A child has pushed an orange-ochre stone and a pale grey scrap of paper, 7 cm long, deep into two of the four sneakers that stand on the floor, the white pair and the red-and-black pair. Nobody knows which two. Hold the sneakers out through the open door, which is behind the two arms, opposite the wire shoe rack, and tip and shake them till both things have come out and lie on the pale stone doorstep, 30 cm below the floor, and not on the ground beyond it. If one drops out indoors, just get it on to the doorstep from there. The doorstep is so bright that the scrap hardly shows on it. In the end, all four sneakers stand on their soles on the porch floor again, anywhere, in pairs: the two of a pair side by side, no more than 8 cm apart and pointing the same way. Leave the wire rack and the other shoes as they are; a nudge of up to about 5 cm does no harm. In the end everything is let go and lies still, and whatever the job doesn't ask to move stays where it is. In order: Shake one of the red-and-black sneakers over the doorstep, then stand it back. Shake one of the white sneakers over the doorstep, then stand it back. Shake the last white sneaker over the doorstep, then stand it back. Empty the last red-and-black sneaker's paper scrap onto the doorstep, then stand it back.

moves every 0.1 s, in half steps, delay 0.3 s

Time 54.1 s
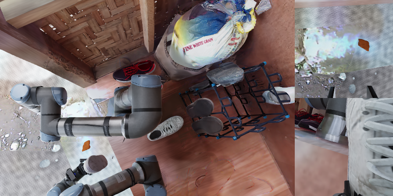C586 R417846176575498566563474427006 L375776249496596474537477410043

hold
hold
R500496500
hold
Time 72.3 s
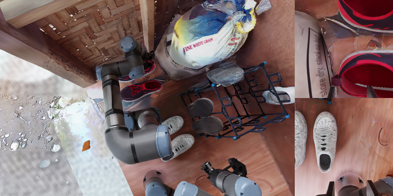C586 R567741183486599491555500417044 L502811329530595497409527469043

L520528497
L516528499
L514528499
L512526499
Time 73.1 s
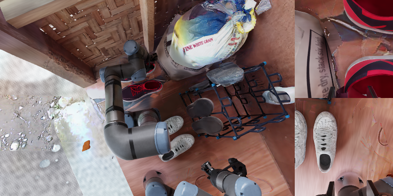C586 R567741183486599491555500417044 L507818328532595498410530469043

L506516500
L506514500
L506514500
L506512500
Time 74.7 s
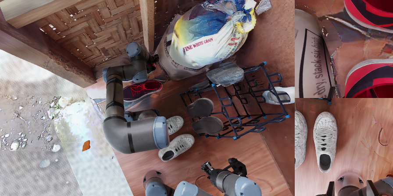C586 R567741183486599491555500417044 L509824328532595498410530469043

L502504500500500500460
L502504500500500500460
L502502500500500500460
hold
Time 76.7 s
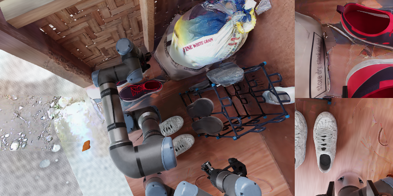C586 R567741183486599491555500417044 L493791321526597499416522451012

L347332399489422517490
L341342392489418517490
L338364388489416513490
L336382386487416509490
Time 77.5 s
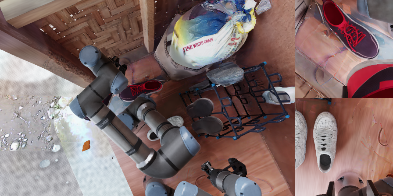C586 R567741183486599491555500417044 L456754298513599501461506408012

L338498384496420476490
L330520378496416472490
L325546369496414468490
L323568365497412464490
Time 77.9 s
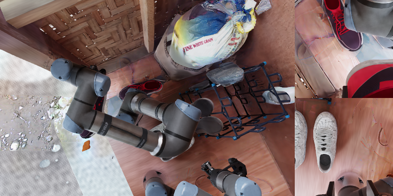C586 R567741183486599491555500417044 L437749285518598502493504400012

L331594364495412460490
L337614364493412457490
L351638369489414451490
L363654374486414447490
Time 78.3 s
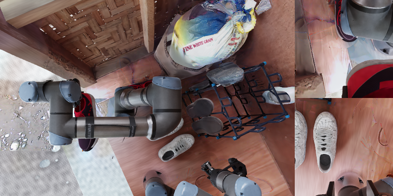C586 R567741183486599491555500417044 L415754270530595509529500404012

L380674381480414440490
L396688388475416434490
L415700398469416428490
L430710407463418423490
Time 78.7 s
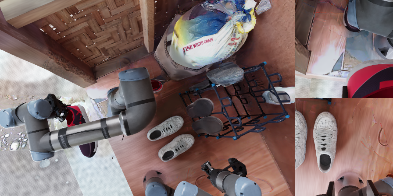C586 R567741183486599491555500417044 L397771255544588519560487421012

L450714418458422419490
L465716427454426414490
L480712438450432412490
L490708445448436408490
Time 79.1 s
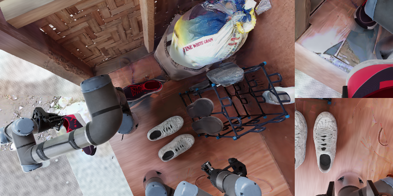C586 R567741183486599491555500417044 L387795242561575527575457449011

L503702454447440406490
L511696461445444406490
L516684467444450408490
L520672471446454412490
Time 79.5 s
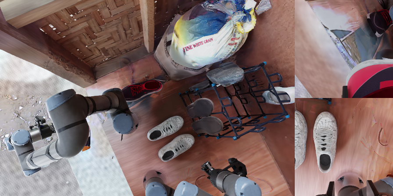C586 R567741183486599491555500417044 L384821235577554533562424482011

L520644477453464424490
L517618483460472439490
L513578489473482458490
L509548493484490475490
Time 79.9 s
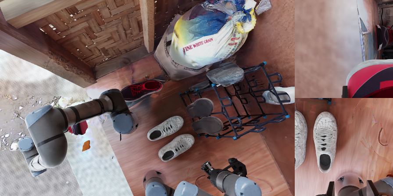C586 R567741183486599491555500417044 L386842231586531541529405512011

L504526496491494485490
L500512498496498494490
L498506498
hold
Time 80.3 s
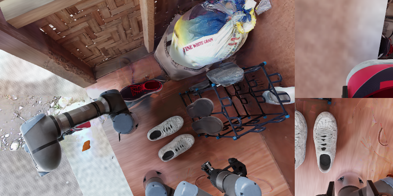C586 R567741183486599491555500417044 L388852230587521544512404524011

hold
hold
hold
hold
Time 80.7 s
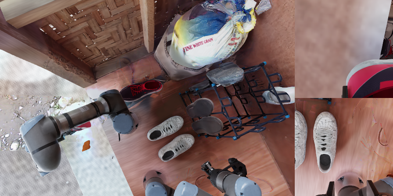C586 R567741183486599491555500417044 L388852230587521545510404524011

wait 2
L502552502505498484490
L502606502508498469490
L506544504513498459490
L510466507517500453490
L514490507517500453490
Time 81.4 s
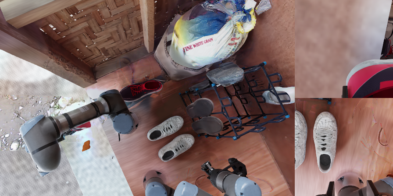C586 R567741183486599491555500417044 L388855230588518545508403523011

L514540507515500455490
L514494503511500453490
L516430501508502450490
L518458499500506442490
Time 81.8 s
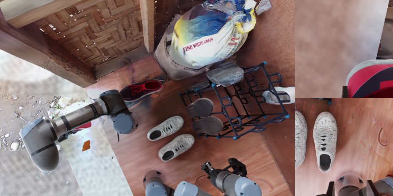C586 R567741183486599491555500417044 L389857230589498546489402517011

L520508495497508434490
L521460491487516423490
L523394488480522414490
L521408481469534408490
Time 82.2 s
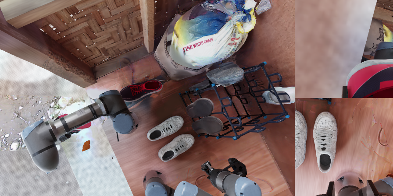C586 R567741183486599491555500417044 L391854230587477545468406515011

L518444475461544403490
L514408471455554407490
L508358469450562412490
L504412468449564426490
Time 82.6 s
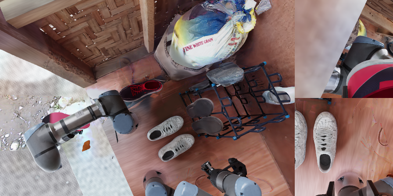C586 R567741183486599491555500417044 L394845229578451540439426528011

L500484470448564436490
L498464476461550455490
L499422484472536470490
L499474490483522483490
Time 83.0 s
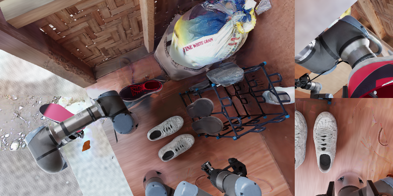C586 R567741183486599491555500417044 L395834225566433534429458557011

L500540496491512491490
L500504498494506496490
L500450500
L502490500
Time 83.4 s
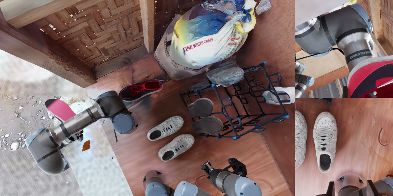C586 R567741183486599491555500417044 L394831223563429533434474571011

L502548500
L498562502499502514490
L496558502498500530490
L488524503498502556490
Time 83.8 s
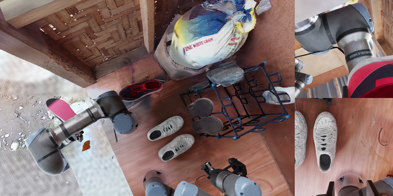C586 R567741183486599491555500417044 L394831223562429533435475572011

L482496503498504578490
L470472504499508600490
L462460503502512612490
L456448505507516621490
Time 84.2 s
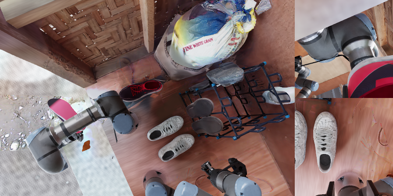C586 R567741183486599491555500417044 L394837223572439533439467572011

L448440504511522625490
L443428506517528626490
L439418510521532624490
L441402514527540620490
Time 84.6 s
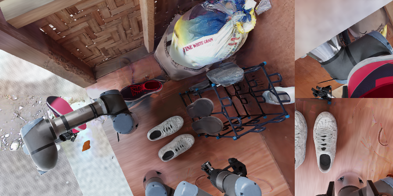C586 R567741183486599491555500417044 L389832223593479529464442574011

L445388518532544619490
L454368525538552613490
L464354529542560607490
L483336541547568600490
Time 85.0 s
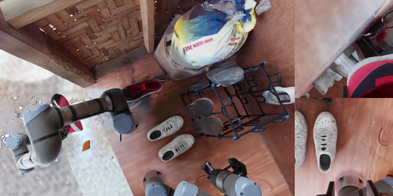C586 R567741183486599491555500417044 L382822225595527516508428569011

L500324550552576592490
L528312562554584584490
L549306574555592576490
L576306586553598568490
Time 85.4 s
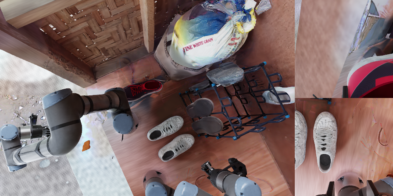C586 R567741183486599491555500417044 L378804228577564503555431547011

L595308597550604560490
L619320607546606551490
L636330614541610545490
L652348621537612539490
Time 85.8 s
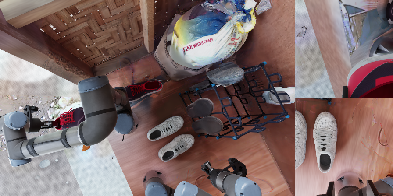C586 R567741183486599491555500417044 L384780237552585496585448505011

L665364626532614532490
L667390626528610528490
L666410622522606524490
L641436604517588517490
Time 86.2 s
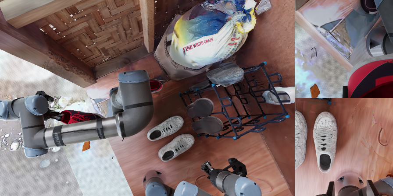C586 R567741183486599491555500417044 L400760251533594492585467458011

L618456585513574513490
L582474556509550509490
L552484534506530506490
L529492518504516504490
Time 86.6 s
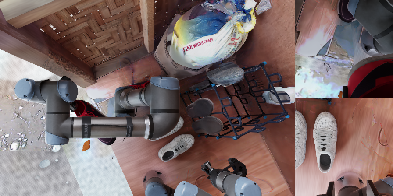C586 R567741183486599491555500417044 L419749265520597490562479424011

L513498509502508502490
L506500504
L502500502
L502500502
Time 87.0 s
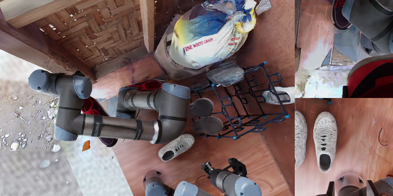C586 R567741183486599491555500417044 L425747269516598490552483417011

hold
hold
hold
hold
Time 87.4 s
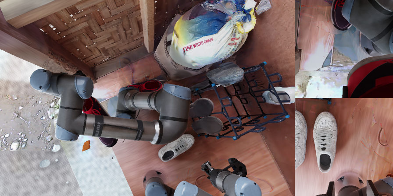C586 R567741183486599491555500417044 L425747270516598490551483416011

hold
L515500513500510504490
L532502526500520506490
L563504551499538512490
L587506568501554518490
L610514586503568518490
L627522599505580518490
L644538611509592511490
L656552617512602505490
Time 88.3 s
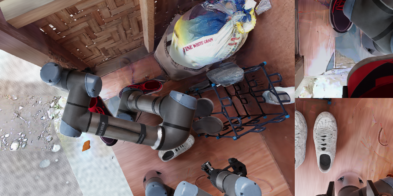C586 R567741183486599491555500417044 L433748276508599488537485408011

L668574622514612495490
L676592625515618489490
L680614623515624481490
L680628619514626475490
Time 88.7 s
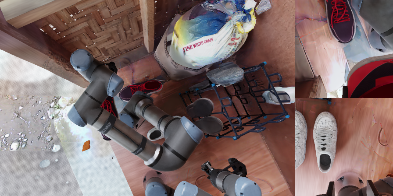C586 R567741183486599491555500417044 L450753290500600490500490400011

L677646611514626471490
L671658604514624467490
L662674594517620465490
L654684587517616463490
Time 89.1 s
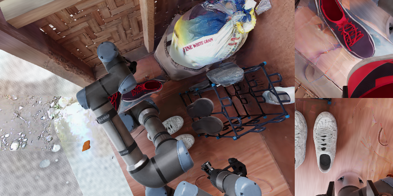C586 R567741183486599491555500417044 L471767306504600495450498413011

L643698576517606463490
L632706568517598465490
L613698552514576473490
L593688541512558479490
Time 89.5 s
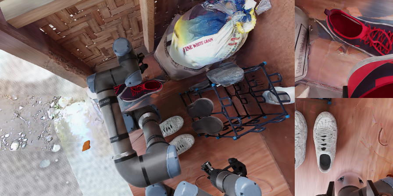C586 R567741183486599491555500417044 L490788317517598497416513448011

L570658529509538487490
L553632520505522492490
L537600513502512494490
L525576510502506498490
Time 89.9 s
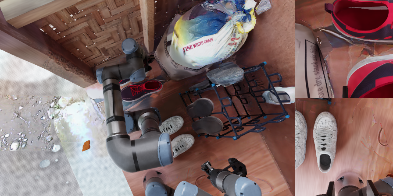C586 R567741183486599491555500417044 L503811324527596495406525477011

L516550505
L510530503
L506516502
L502508500
